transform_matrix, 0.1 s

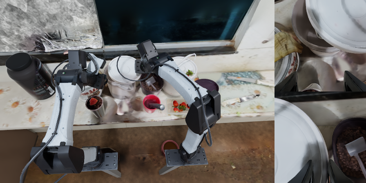R 423 -19 228, 60 23 -76, 12 -97 -20, 20. L 330 182 263, 57 -26 -78, -42 -91 0, 56. Camera -119 21 836, 54 -2 -84, -5 -100 -1
right matrix: 0.789 0.120 0.603 0.423 -0.028 -0.973 0.230 -0.019 0.614 -0.198 -0.764 0.228; gripper: 0.020
left matrix: 0.709 -0.416 0.569 0.330 -0.327 -0.909 -0.257 0.182 0.624 -0.004 -0.781 0.263; gripper: 0.056

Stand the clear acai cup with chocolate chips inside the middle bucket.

right matrix: 0.772 0.100 0.628 0.439 -0.058 -0.972 0.227 0.010 0.633 -0.211 -0.744 0.211; gripper: 0.000
left matrix: 0.703 -0.419 0.575 0.328 -0.324 -0.908 -0.266 0.182 0.633 0.000 -0.774 0.261; gripper: 0.046
